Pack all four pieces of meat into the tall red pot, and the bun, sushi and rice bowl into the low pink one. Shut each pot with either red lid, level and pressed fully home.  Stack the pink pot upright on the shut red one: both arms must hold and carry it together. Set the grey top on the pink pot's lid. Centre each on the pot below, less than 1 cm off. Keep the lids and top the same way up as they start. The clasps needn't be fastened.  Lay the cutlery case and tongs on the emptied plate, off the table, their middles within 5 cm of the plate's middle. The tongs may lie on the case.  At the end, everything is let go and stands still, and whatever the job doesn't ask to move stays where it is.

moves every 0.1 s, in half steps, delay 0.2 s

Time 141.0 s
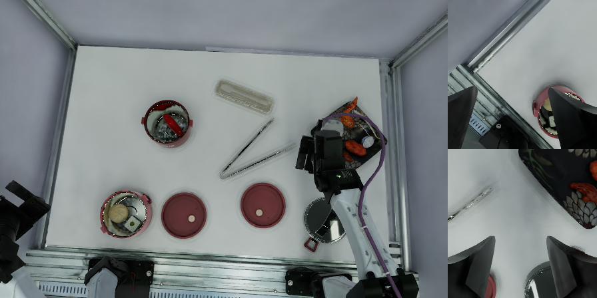C578 R569723295513584552599495484066 L376686253455577545572502569089

R604494533497524488500
R602494529497522488500
R604494529495522488500
R603496527495522488500
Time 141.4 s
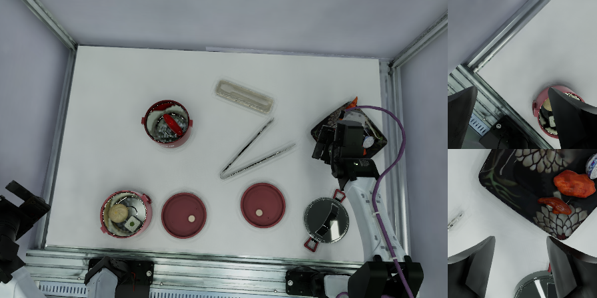C578 R583724301521584550596493471066 L376686253455577545572502569089

R603496527493522488500
R603496523493520488500
R599496519491518488500
R591496516492516490500
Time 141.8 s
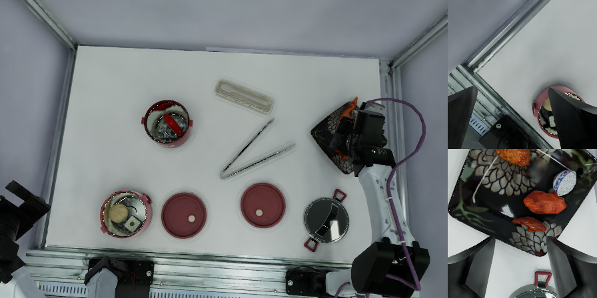C578 R597724306529584547591490461066 L376686253455577545572502569089

R573496508494514490500
R560496505494510492500
R552496501492510492500
R548492504494508492500
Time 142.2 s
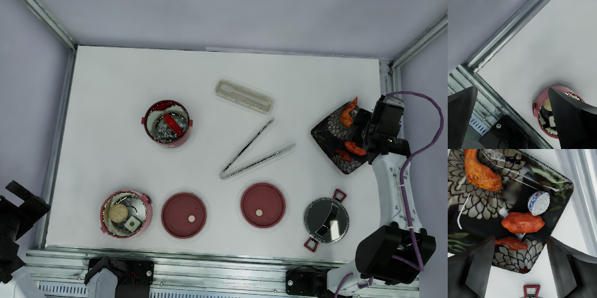C578 R609725311534584542588488453066 L376686253455577545572502569089

R548494502494508492500
R542496496494508492500
R538496496494506492500
R536496496494506492500
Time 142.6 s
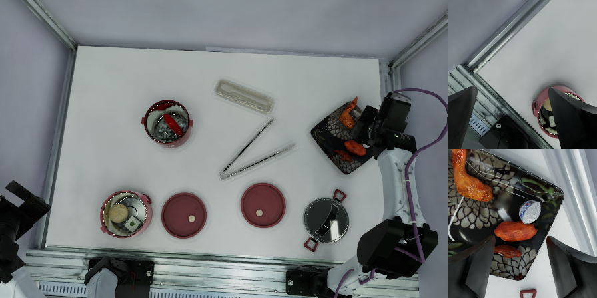C578 R613725312536584541586487451066 L376686253455577545572502569089

R536496496494506492500
R538496496494506492500
R534494494494506492500
R528494493496504494500
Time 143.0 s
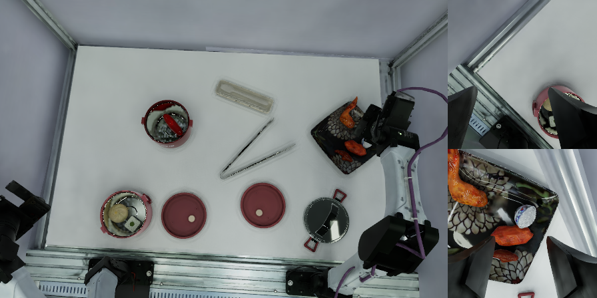C578 R615725313537584540585486450066 L376686253455577545572502569089

R524494493496504494500
R520494493496502494500
R520494493496502494500
R520494493496502494500
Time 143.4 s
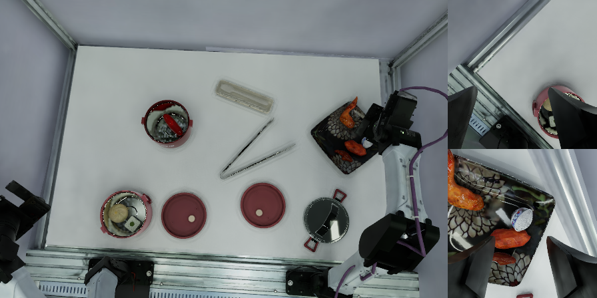C578 R617725314538584539585486449066 L376686253455577545572502569089

R520494493496502494500
R520494493496502494500
R518494493496502494500
R512496493
R506500496
hold
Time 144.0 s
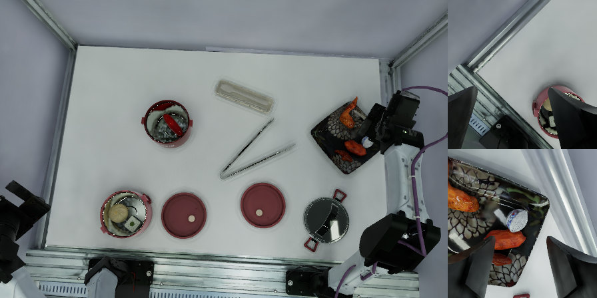C578 R619724313539584538584484448066 L376686253455577545572502569089

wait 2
R500506500
R498510502
R498526504
R498538508
R498556510
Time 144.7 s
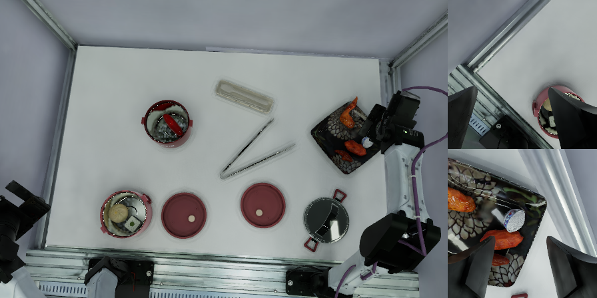C578 R619725313540584537584482448066 L376686253455577545572502569089

R498568510
R496560506
R496554506
R498542508
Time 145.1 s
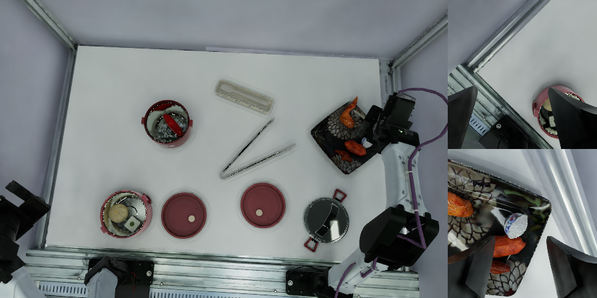C578 R620731313540584536584482449066 L376686253455577545572502569089

R498540506506502500500
R498536504
R496536502
R496532502
